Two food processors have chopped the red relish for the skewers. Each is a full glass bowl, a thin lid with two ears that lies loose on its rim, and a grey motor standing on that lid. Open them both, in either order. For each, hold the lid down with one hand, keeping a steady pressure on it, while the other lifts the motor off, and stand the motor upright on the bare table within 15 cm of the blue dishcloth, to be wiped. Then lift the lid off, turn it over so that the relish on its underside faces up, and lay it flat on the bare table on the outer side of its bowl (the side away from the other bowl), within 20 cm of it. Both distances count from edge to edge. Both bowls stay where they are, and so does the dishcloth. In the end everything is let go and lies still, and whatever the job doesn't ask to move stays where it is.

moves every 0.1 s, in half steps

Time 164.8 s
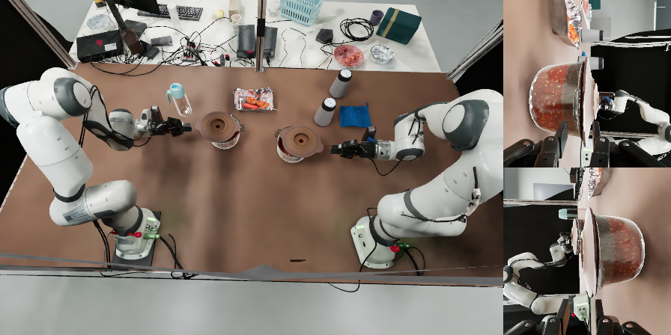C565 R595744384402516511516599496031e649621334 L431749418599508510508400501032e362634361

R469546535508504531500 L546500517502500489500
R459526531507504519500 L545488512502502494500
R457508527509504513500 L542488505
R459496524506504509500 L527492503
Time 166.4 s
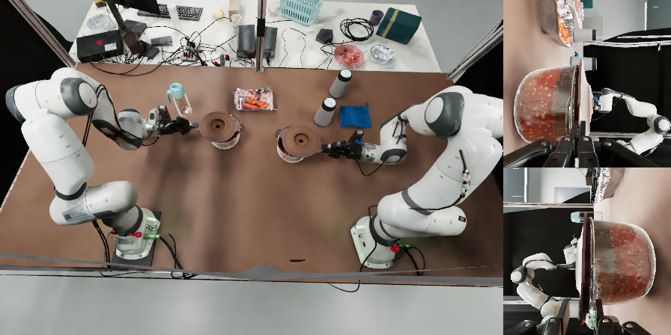C565 R585749389401505513505600500031e649630348 L439748420599504509504400499003e364636364

R503496502
hold
hold
R500498500498500499469
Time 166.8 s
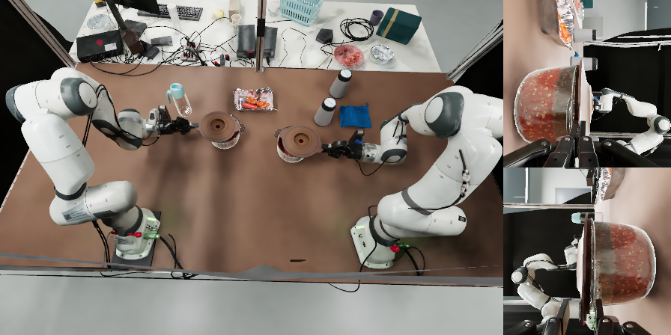C565 R586749389401504513504600500031e649630348 L438748420599504509504400499003e364636364

R498498499498500499469
R498498499498500499472
R500498500498500499481
R500498500498500499490
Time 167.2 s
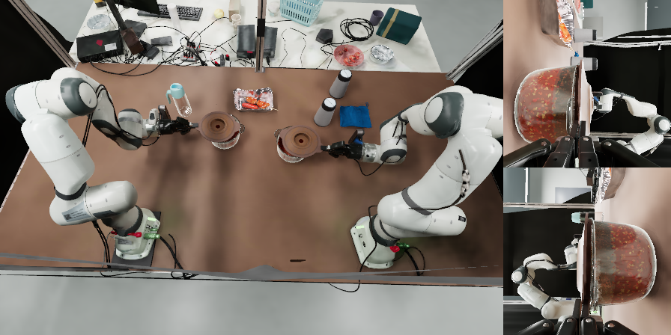C565 R586749389401504513504600500003e649630348 L438748420599504509504400499003e364636364

hold
hold
hold
hold
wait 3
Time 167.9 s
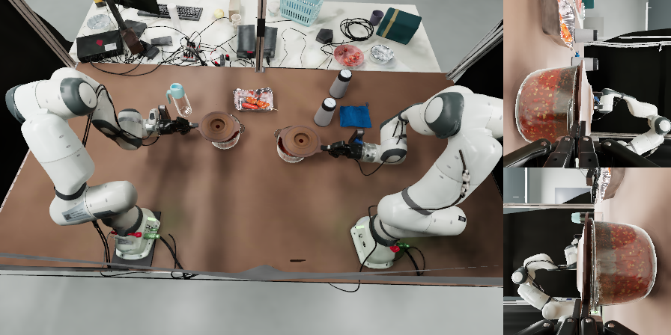C565 R586748389401504513504600499003e649630348 L438748420599504509505400500003e364636364

hold
hold
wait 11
R500486500 L500482500
R500470500 L502468501
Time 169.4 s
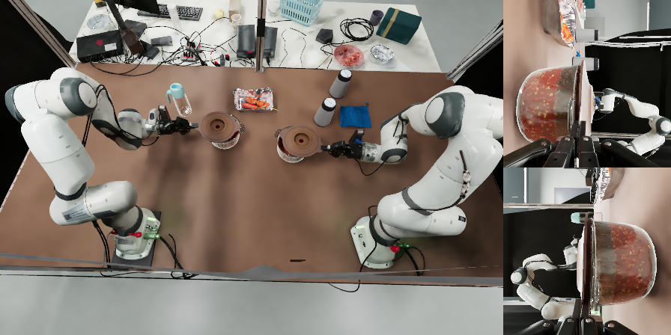C565 R586748389401505513505600499003e649629347 L438748420599505509505400500003e364635363

R506434502494500501497 L496436500494500498496
R512404503487500501497 L488408500487498499496
R533378507464502501497 L464390496459494498496
R557362508442504501497 L442378491436490497496
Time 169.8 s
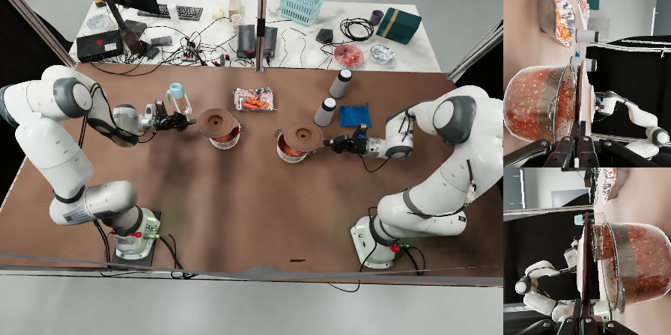C565 R586739391401505513504600492003e648624340 L437741421599507510506400508003e365630358

R577354506423506501497 L418380484415488496496
R588352506413508502497 L403382481402484494496
R594370505405510504497 L400402479392482491496
R596390506397512506497 L401420480387480488496
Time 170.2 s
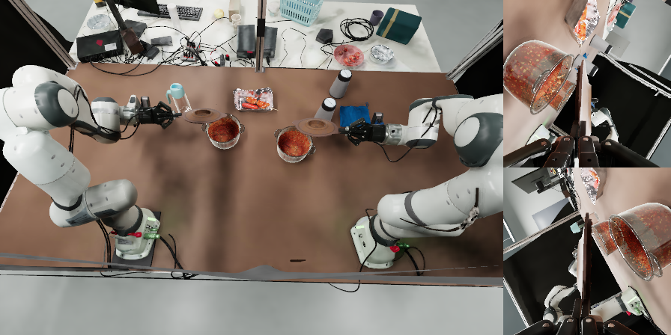C565 R599717395402512514502584446003e647614317 L422726419598514513503420559003e366620341

R598426506387514511497 L404444479382478484496
R601454509378516513497 L407464482380476481496
R603480513373516517497 L408478484380476481496
R604494519371516517497 L409486487381476479496
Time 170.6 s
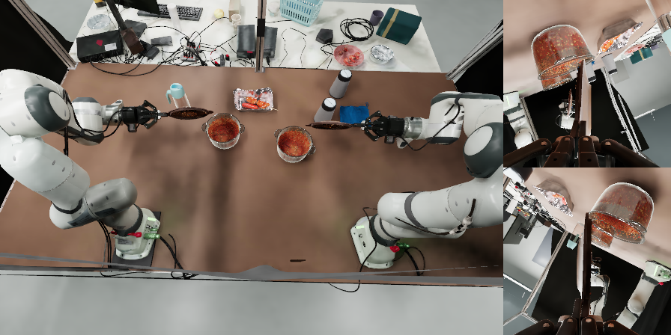C565 R613710396403517517490538408003e647612308 L407723417597518517489470595003e365617334

R605508521369516519497 L412494489381476479496
R605520524369516519497 L414500493382474477496
R601546524368518521497 L418518498382474477496
R595570522370518522497 L422534500383474475496
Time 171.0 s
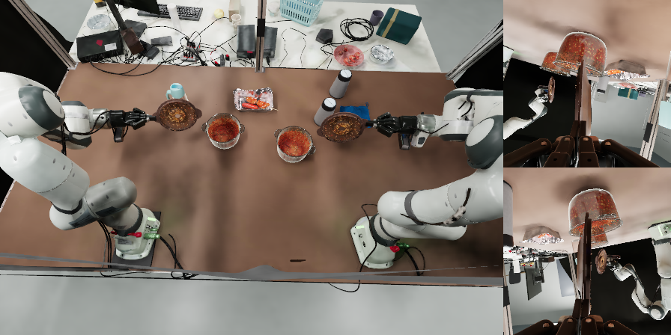C565 R625712399404521518478482404003e650613311 L396725414596522519475525594003e362617333

R585610519369520523497 L429562504381474474496
R579640517369522523497 L435586506382472473496
R574660514372522523497 L437604510382472473496
R573670516373522521497 L439616511383470475496
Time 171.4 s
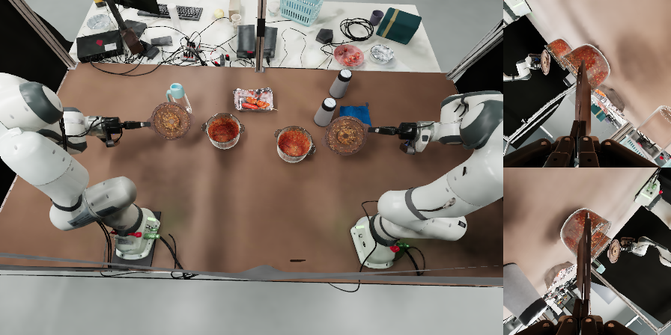C565 R636730402405524519470421446003e657620328 L385736412595524521468580550003e357621340

R569664515385520517497 L442618513394474477496
R564654515396516515497 L446612513403476481496
R552634512423510513497 L458602514429484486496
R541618510444506510497 L467594515448490488496
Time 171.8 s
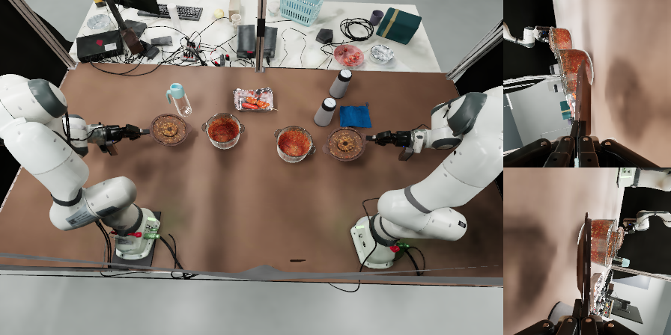C565 R642750403405527516471404493003e664630344 L379751412594526522472596504003e351629350

R530598505466502509497 L479582515469496492496
R523582505481500507497 L486574515484498495496
R518568505490500505497 L489564514493500496496
R516560505494500506497 L491556514
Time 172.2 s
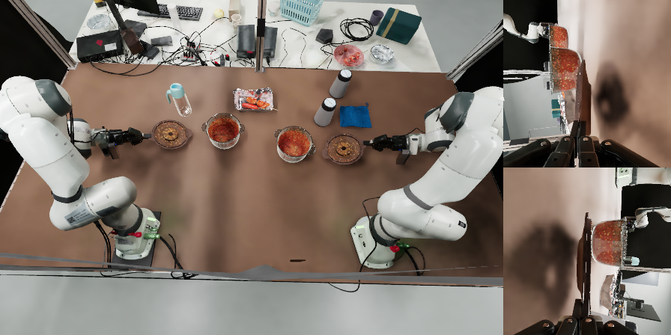C565 R644761403405528514472404503003e666638351 L377760411594527521474596494003e348635356

R513544506497500505497 L493542515
R512532508 L495528516
R510522506 L495520516
R510516506 L495514516
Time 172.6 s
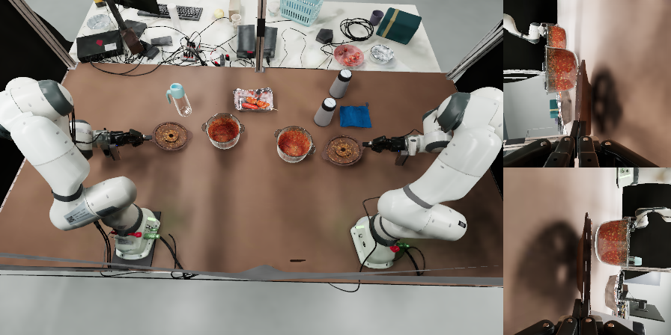C565 R645764403405528514472404504003e667640353 L377763412594527520474596493003e346637358

R508514505 L498512515
R508514505501500506497 L498512515
R507514504501500506497 L499512513
R506510502 L500508512
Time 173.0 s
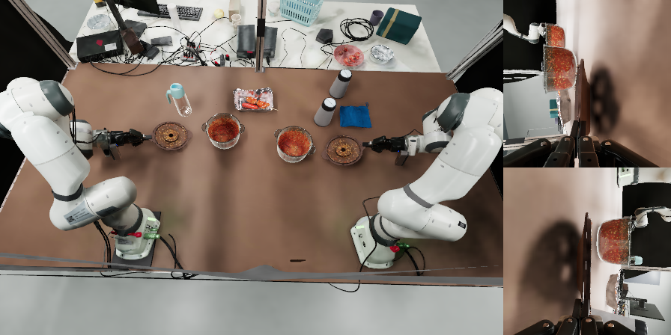C565 R645765404405528514473404505003e668642354 L376765413594527520474596494003e346638359

R503504499 L502504508
L502500504
R500496500 L502496501
R498494499 L501494498
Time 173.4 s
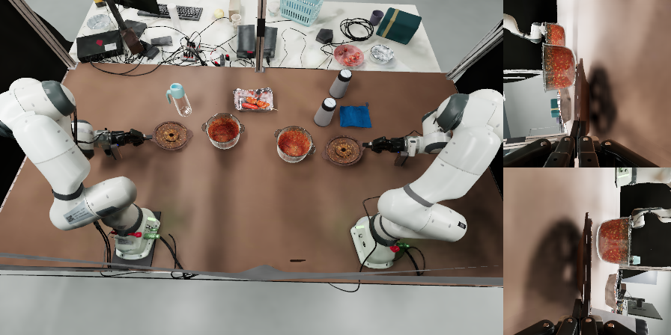C565 R646766404404526514474403504003e669643355 L376766414594526521475597495003e346640360

R498494499 L501494498
R497494498 L501494498
R497494498 L501494498
R497496498 L501494498
R498496499 L501494498
R499496497 L499494497
R499496497 L499496497
L499496497
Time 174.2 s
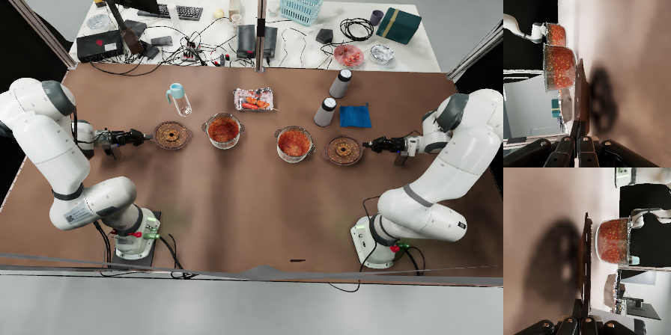C565 R646766404404526514475403504003e669643355 L377765414595525521475597495003e346640360

R499498497500500500514 L499496497499500502514
R499498497500500500513 L499496497500500500513
R499498497498500499511 L499496497499500502512
hold
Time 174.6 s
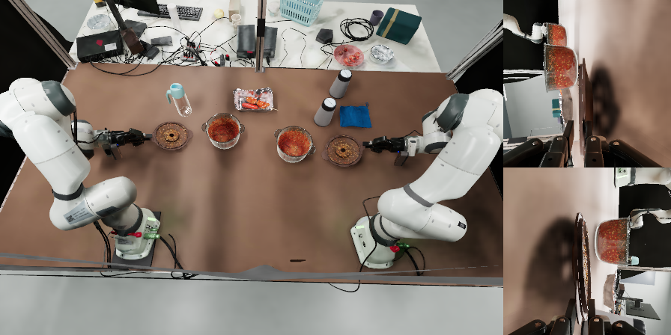C565 R646766404404525514475403503016e669643355 L377765414595525521475597495017e346640360

hold
hold
hold
hold
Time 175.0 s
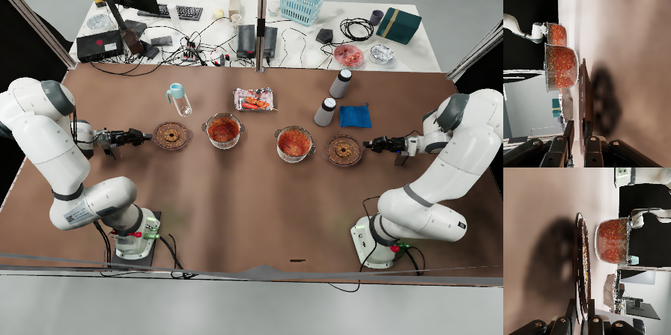C565 R646765404404525514475403503015e669643355 L376764413594525521475597495016e346639360

hold
hold
hold
R497512501496500491505 L500514500496500510500
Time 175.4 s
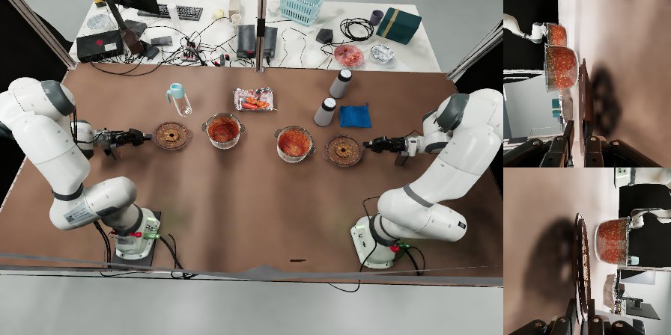C565 R646765404404526514475403504015e669643354 L377765413594526521475597495016e346639360

R499522502497500482505 L502524501495500518500
R499532502497500472510 L503532502493500526510
R496536502495500466505 L505536503491500532510
R502534501495502463505 L499532502493500533507
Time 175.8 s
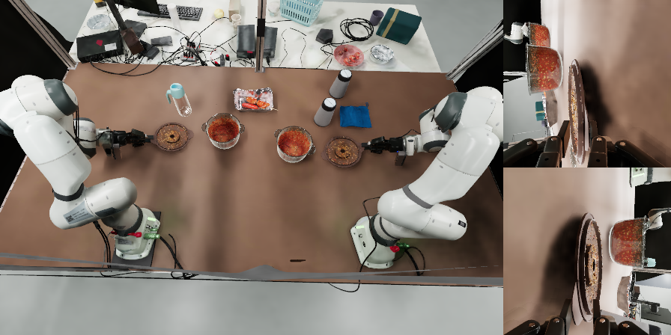C565 R645770404408537512463407505025e665640354 L377770413591538519463592492026e350637359

R507530500495502463500 L491530499493498533500
R525518497497502472500 L474518496496496526500
R539508494497502479500 L462508493495496518500
R553504491498502485500 L450502489496496514500
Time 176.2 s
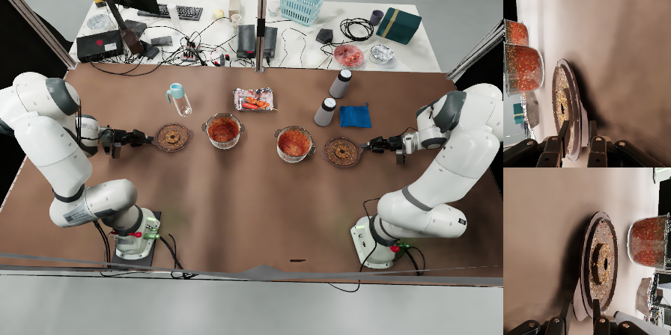C565 R648772404414549512451413507025e661636351 L374772413585550518452587490026e354633357

R560504488497502486500 L445502486496498514500
R560484488497500482500 L444480484495500516500
R557462489497498479500 L447460483494502520500
R545418493496498473536 L459416486494502525536
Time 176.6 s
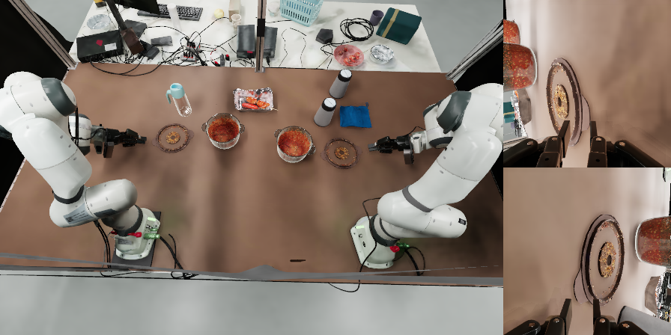C565 R656769403418556512445417508027e661632347 L365769412581556518446583488027e355629352

R532380494495498471536 L471380489493502529536
R518366495496500469540 L485364490493500529540
R509366494497500472540 L492364490495500527540
R504394490498502477540 L497394486495500523540
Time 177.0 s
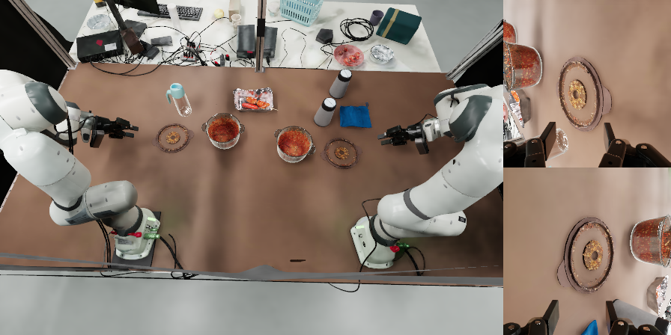C565 R660750403425566510435425510058e655621332 L363750412574566516436575486062e361618337

R505426489499502483533 L495426485496498517530
R506464490500502488525 L495464485497498512520
R508492491499500490516 L493492489497500508511
R509508494498500492508 L492508490496500507500
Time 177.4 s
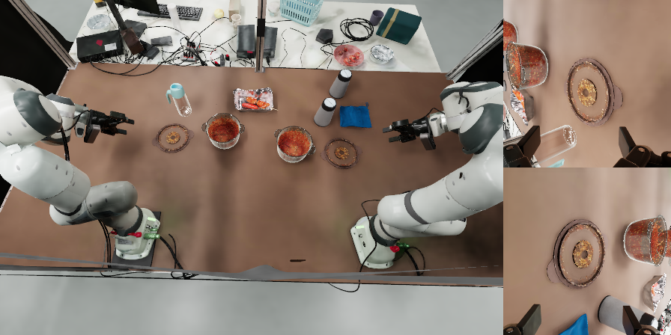C565 R659742402428569511432427510087e653616322 L363742411571569516433573486088e365614326

R511514498497500493500 L492514495497502505500
R512512500499498494500 L490512496497502505500
R513510501499498494500 L489510498497502505500
R511508502 L491510499
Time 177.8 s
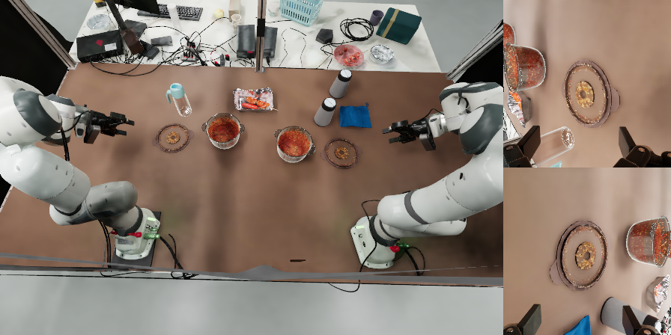C565 R659743401429570510431428510087e653616322 L363743410570570515432572485088e365614326

R508506503 L494506501
R505504503 L496504502
R502504504 L498504503
R502502504 L498502503
R502502504 L498502503
R502502504 L498502503
R502502504 L498502503
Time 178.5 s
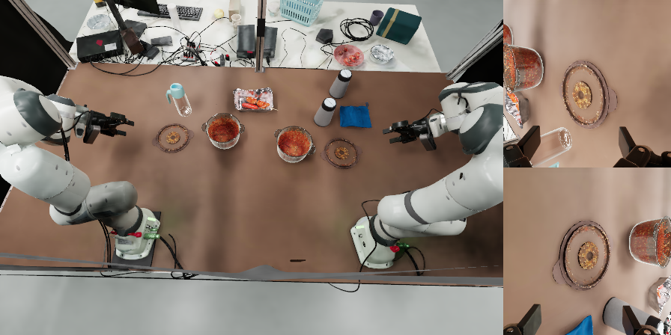C565 R660743402430571510430429510087e653616322 L362743410569571515431571485088e365614326

L498502503
hold
hold
hold
